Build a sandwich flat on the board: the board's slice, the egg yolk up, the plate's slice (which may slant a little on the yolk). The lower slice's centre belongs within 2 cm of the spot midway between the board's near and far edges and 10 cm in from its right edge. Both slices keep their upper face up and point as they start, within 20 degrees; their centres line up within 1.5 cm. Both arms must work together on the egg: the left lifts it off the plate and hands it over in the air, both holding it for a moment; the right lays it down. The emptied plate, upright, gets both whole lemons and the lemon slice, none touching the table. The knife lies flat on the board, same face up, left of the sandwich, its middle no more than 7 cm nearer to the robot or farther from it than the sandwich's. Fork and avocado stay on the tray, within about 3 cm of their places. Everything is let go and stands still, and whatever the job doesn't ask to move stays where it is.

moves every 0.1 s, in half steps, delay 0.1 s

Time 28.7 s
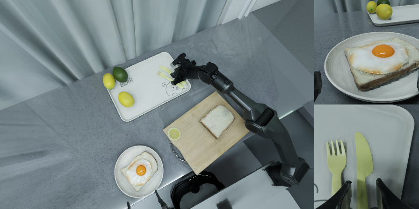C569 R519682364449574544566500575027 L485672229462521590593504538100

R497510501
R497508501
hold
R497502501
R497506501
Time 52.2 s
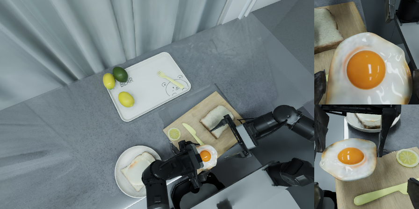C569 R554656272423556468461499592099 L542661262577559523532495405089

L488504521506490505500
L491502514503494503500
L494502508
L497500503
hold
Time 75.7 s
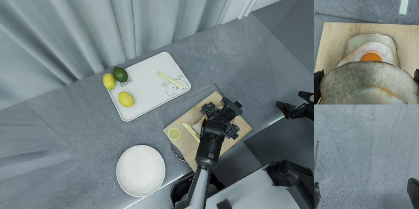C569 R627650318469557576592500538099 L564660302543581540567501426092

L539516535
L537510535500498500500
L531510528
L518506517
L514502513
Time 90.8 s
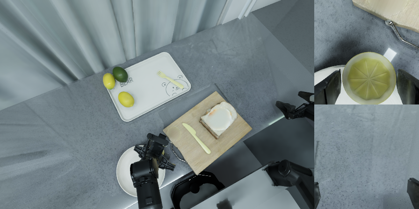C569 R627650318469557576592500538099 L499672268515595529590499456057

L454520437495482496500
L455522435495480496500
L459524437495480496500
L457528436495480496500
L457532441496478494500
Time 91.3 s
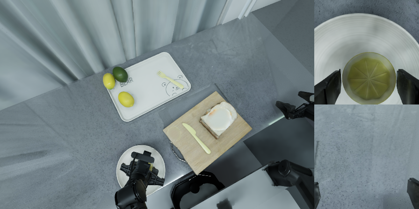C569 R627650318469557576592500538099 L488672255509594533595501469057

L463534448496480494500
L477530465496486494500
L489540482496492494500
L496550494496496494500
L501554498497496492500
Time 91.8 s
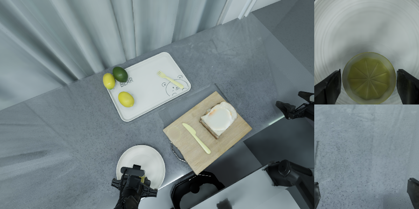C569 R627650318469557576592500538099 L480673245505594535598503480057

L502550501497496492500
L502546501495496491500
L502544501494498493500
L502544501493498492500
L502546501493498490500
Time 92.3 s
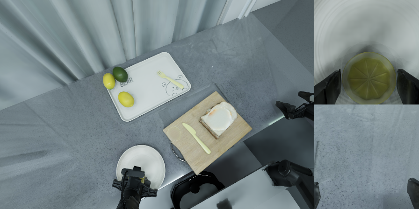C569 R627650318469557576592500538099 L480679244504593536598504481057

L504546502493498490500
L504544500492498490500
L504538500492498490500
L504534500492498490500
L504534500492498490500
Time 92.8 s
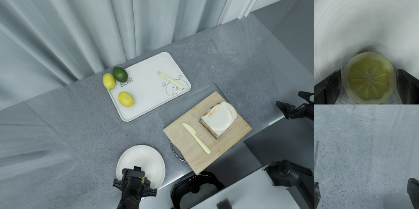C569 R627650318469557576592500538099 L480681244504593537598504480057

L504534500491498491500
L505532498491498491500
L505524498494498493500
L503514499496498494500
L502508501
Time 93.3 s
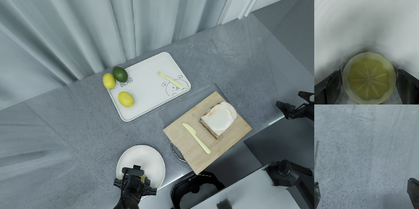C569 R627650318469557576592500538099 L480684244506594534598501481057

hold
hold
hold
L501500498500500500515
L501500498500500500515
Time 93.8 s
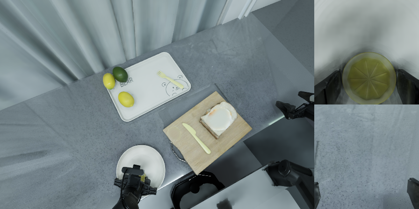C569 R627650318469557576592500538099 L480685244507594534598499482059

L501500498500500500509
hold
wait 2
L499470493
L497440488
L493424519496496500500
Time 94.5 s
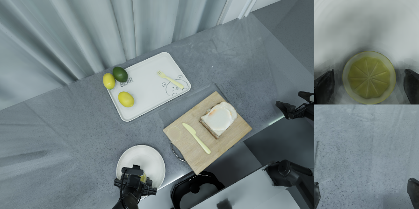C569 R627650318469557576592500538099 L480683244508594533598498482071

L486420553491490500500
L485442577489482499500
L487466582489478499500
L486478577490478502500
L486476579494476504500
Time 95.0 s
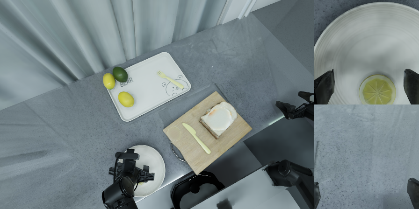C569 R627650318469557576592500538099 L478673256506596528600496491071

L485472581497474505500
L485470577501474507500
L485468577503470508515
L483464580507468510515
L484462572507470510507
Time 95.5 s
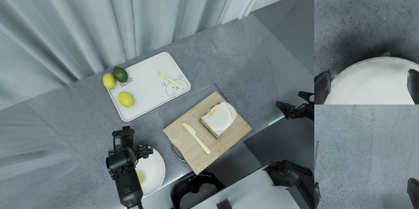C569 R627650318469557576592500538099 L475671273500597525599497510082

L483460571510470511500
L481456575512468512500
L482456562515472511500
L481450564516470512500
L481444570519466511500
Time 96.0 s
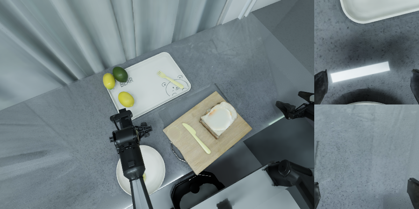C569 R627650318469557576592500538099 L473670288492596527595499531086

L483444556518474513500
L482442558521472512500
L481436566525468512500
L482436549523474513500
L481434551525472512500
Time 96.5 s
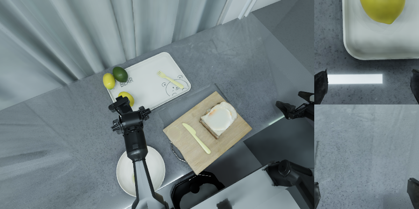C569 R627650318469557576592500538099 L471669302485594530587498550086

L480428553527472513500
L482426544527476513500
L482426538527478513500
L481422535527478513500
L481420535528480511500
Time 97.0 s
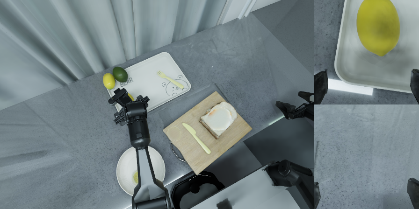C569 R627650318469557576592500538099 L470668311479592534578495563086

L484420530525482512500
L485422517523488513500
L485420513522490515500
L486416511523492513500
L484414515525490514500
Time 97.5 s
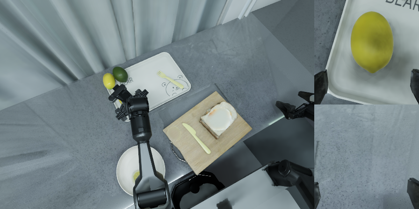C569 R627650318469557576592500538099 L469668318475589537570490571086

L484414515525490514500
L485414513525490514500
L485412513522492515500
L486412507520494514500
L487414500519496515500
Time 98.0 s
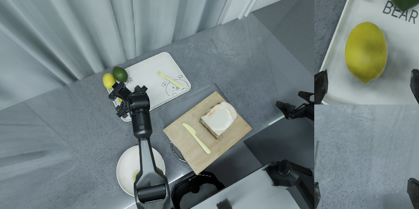C569 R627650318469557576592500538099 L468668322473588539566487574086

L486414496517498515500
L488414497517498515500
L488414497517498515500
L488414497517498515500
L489422495516498512500
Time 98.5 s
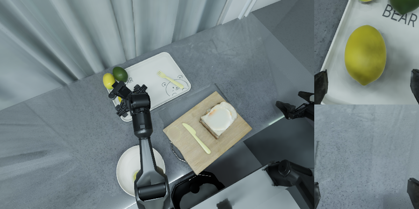C569 R627651318469557576592500538099 L468666322471587540566488575086

L494436495514500509500
L496458498509500504500
L499482502
hold
L500506500
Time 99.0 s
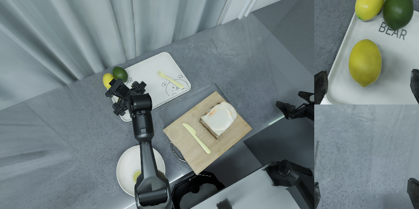C569 R627651318469557576592500538099 L467657322467583546566485574086

L500506500
L499506502
hold
hold
L496524505496502505500
L493548510493504510500
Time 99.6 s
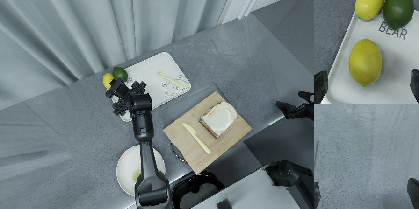C569 R627651318469557576592500538099 L467657322467583545566486574086

L491566514490506513500
L491574516487508514500
L491570516488506512500
L489568515488506512500
L486560516491504509500
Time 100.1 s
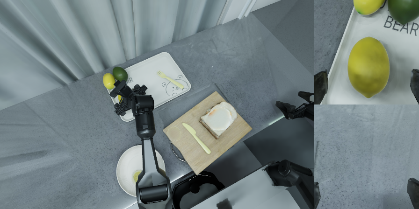C569 R627651318469557576592500538099 L465668324462582542569495572086

L484552515495502506500
L483548514
L478546514
L483534508
L486520502
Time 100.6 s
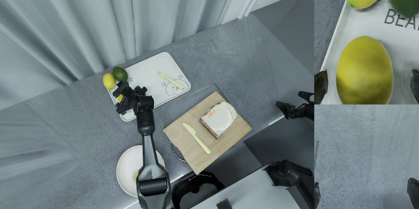C569 R627651318469557576592500538099 L464677327461582542571498570086

L489504499
L490498498
L490498498499498502494
L490498498499498502494
L492500498500500500488
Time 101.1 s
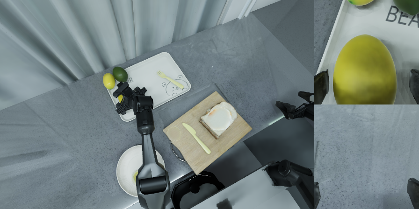C569 R627651318469557576592500538099 L463680328461582541571499570082

L495502497500500500488
L496502498500500500488
L501502498498500499488
L501502498498500499488
L501502498500500500488
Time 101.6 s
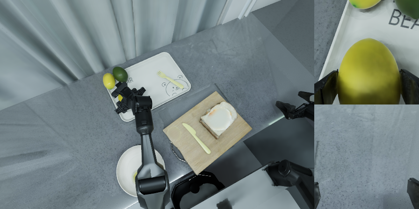C569 R627651318469557576592500538099 L462679328460582541571499571061

L501502498500500500488
L503502499498500499488
L501502498498500499494
L501502498498500499494
L506484487498500499494
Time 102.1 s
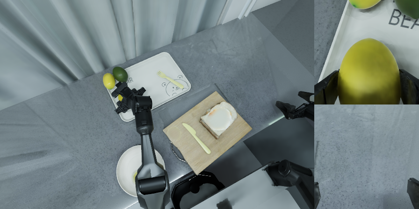C569 R627651318469557576592500538099 L462679328460582541571499570058

L508466477498500499504
L511450467
L513438466
L510450478
L507468490
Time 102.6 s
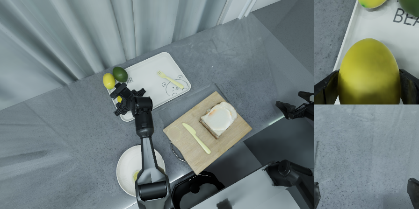C569 R627651318469557576592500538099 L463673323460583540571500571058

L506486496
L505494498
L506492501
L506492501
L504492500
L503492499
L500494500
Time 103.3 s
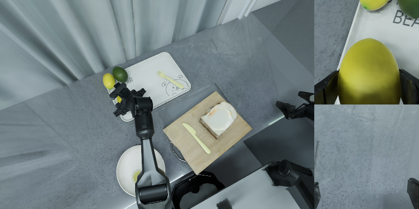C569 R627651318469557576592500538099 L463671322460583540571500571058

hold
hold
hold
L511498472496506500500
L523494445491512500500
L521492455494510499500
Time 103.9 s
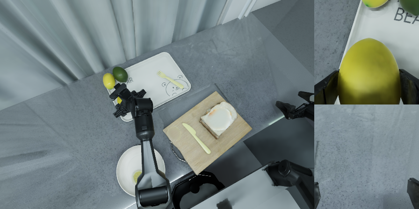C569 R627651318469557576592500538099 L464671319461584538572501570058

L524490452496512498500
L529498443496516498500
L534504432494518499500
L534504430495518497500
L536506431495518497500
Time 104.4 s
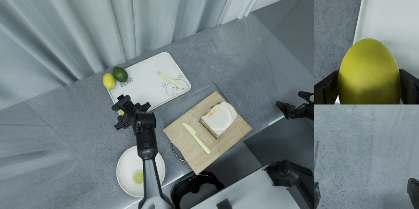C569 R627651318469557576592500538099 L468668307465585538577503564058

L536512431495518497500
L536516431496518498500
L536520431499518497500
L535522433499518497500
L535526433499518497500
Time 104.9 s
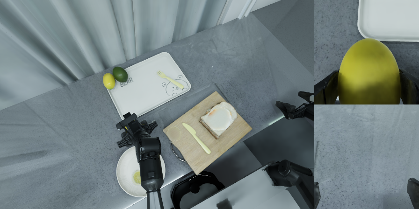C569 R627651318469557576592500538099 L475665288470586542585504553058

L537530433499518497500
L536532435500516496500
L536534435502516496500
L536538435502518496500
L537540440502516496500
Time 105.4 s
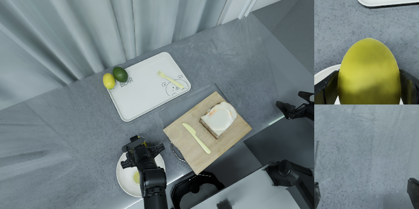C569 R627651318469557576592500538099 L482665270476584548590502543058

L527536466499512497500
L521548483499508497500
L517558492497506497500
L515564491497506497500
L511558494495504496500
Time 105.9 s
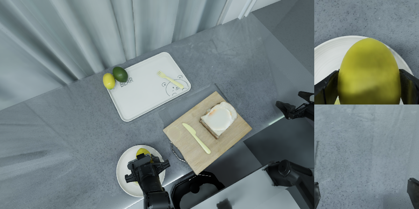C569 R627651318469557576592500538099 L486669260479582553593501536058

L509552500495504497500
L508548506495502497500
L506548511495502497500
L503546512495500497500
L503548512493500497500
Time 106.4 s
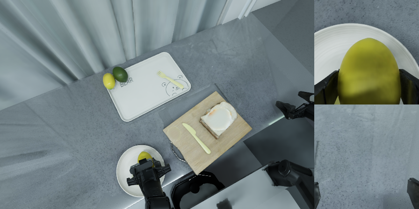C569 R627651318469557576592500538099 L487673258480581554594501534058

L503550512493500497500
L503546512491500496500
L503542512491500496500
L503540512491498496500
L504540511489498495500
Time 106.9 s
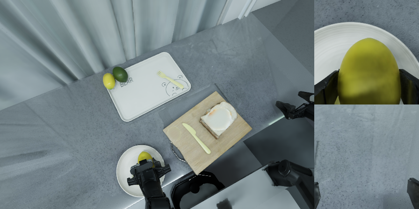C569 R627651318469557576592500538099 L487675258480580556594501533058

L504540511489498495500
L504540511489500495500
L504534511491500496500
L504526506493500497500
L501516503
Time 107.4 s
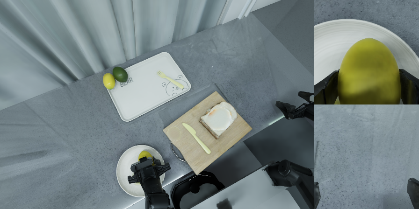C569 R627651318469557576592500538099 L487678259480582554594501534058

L502508501
L501508498
L500506496
L500506496
L500506496498500499515
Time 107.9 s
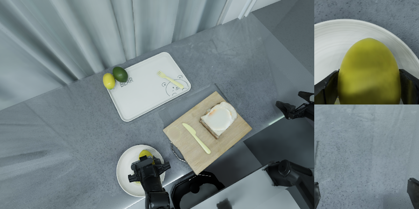C569 R627651318469557576592500538099 L488679260481582554594500534058

L500506496498500499515
L500504496497500501509
L498496499
L497494501
L499492502
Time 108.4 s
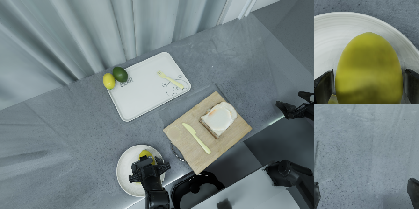C569 R627651318469557576592500538099 L488681259482584551594500534072

L500464496
L502434490
L490426517504498500500
L477434545505496498500
L475454550506496496500
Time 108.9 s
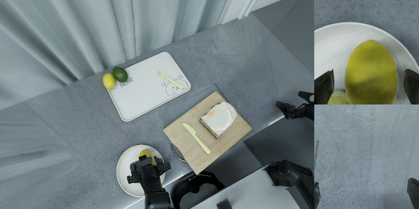C569 R627651318469557576592500538099 L488674259481584551594501534072

L469474558505496498500
L465484567507498499500
L462486573510498498500
L459482580515498500500
L457476584517498501500
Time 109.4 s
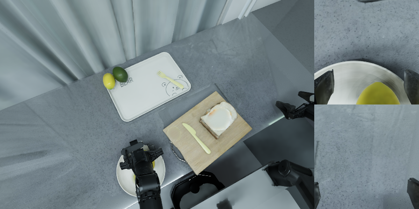C569 R627651318469557576592500538099 L480670272480583552593499536072

L460474583519500502500
L458470582521500503494
L457466584522500504494
L458462582523500502500
L458458582524500505500
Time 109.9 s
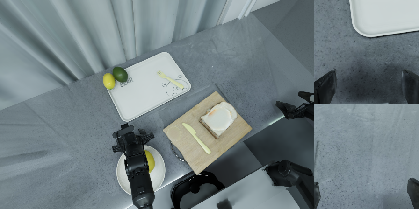C569 R627651318469557576592500538099 L473671286480580556593498537067

L457454584528502506500
L458452582528502506500
L458446582530502507500
L457442584532500508500
L458436582533500511500
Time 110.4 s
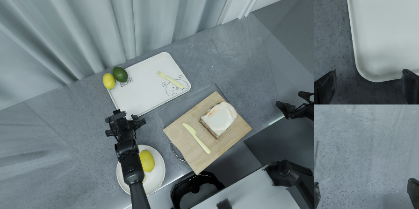C569 R627651318469557576592500538099 L463672304479575563594497535066

L456432581534500511500
L455426583536500512500
L454422580536500512500
L455416578538498513500
L458410573538498513500
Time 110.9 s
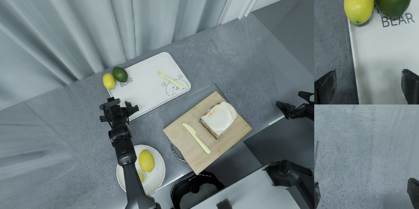C569 R627651318469557576592500538099 L455673320477567571595498533066

L462406564536498512500
L469404554534498511500
L478404534531498510500
L481402527531498510500
L481398527531498510500
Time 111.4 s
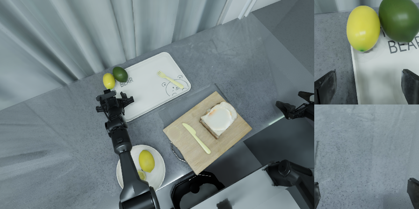C569 R627651318469557576592500538099 L450673330475560576595499532066

L481394527533498511500
L483394523531498510500
L484394521531498510500
L485392519529496509500
L485390517529496509500
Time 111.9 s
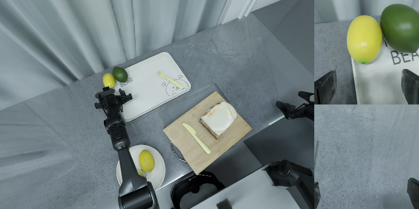C569 R627651318469557576592500538099 L447674335475556579595500531066

L485390517529496509500
L488390512529496509500
L490392507527496508500
L492390503527496508500
L492390503527498508500
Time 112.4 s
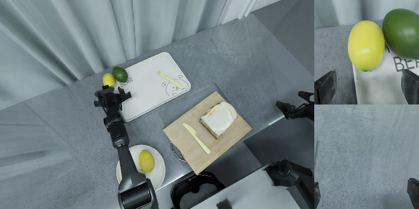C569 R627651318469557576592500538099 L446674337474555579595501531066

L495388502525498507500
L493390501525498507500
L496400500523496506500
L496418498518498504500
L499450497511498501500
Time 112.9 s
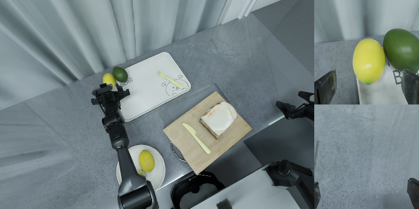C569 R627651318469557576592500538099 L445665338472548583595501532066

L501480498
hold
L502506501
L500506500
L502506501
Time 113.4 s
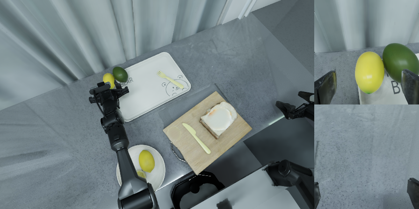C569 R627651318469557576592500538099 L445660338471544585594499533066

L502506501
L502506501
L502504501
L502504501
L502504501
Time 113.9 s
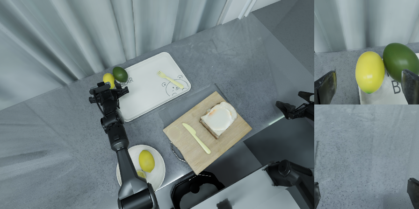C569 R627651318469557576592500538099 L445660338471544585594499533066

L502504501
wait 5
L496522509497502501500
L492542516496504500500
L489558524492504498500
L486566525491504496500
L485558524493502497500
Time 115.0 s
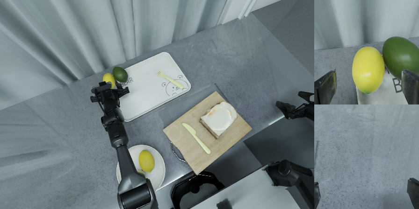C569 R627651318469557576592500538099 L444666341473547584595500531066

L483550523495502497500
L484534526
L485524528
L486514531
L486512531
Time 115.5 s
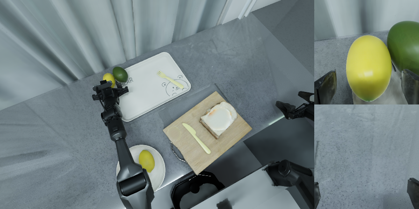C569 R627651318469557576592500538099 L442677347475550583596500529066

L489504519
L495498506
L497490501
L498484499
L500484500504500500494
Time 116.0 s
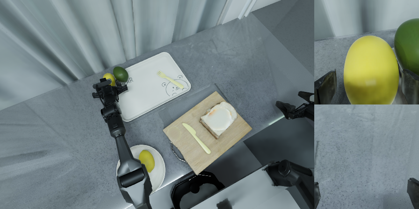C569 R627651318469557576592500538099 L440680350475551582596500529066

L498486499504500500494
L498486499504500500488
L498486499504500502488
L496488498502500501488
L496488498502500501488
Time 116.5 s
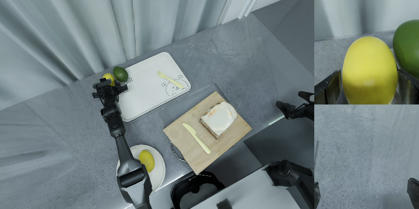C569 R627651318469557576592500538099 L441680350475551583596500529055

L498488499502500501488
L498490499502500501494
L500494500502500501494
L507480490500500500494
L510466478498500499504
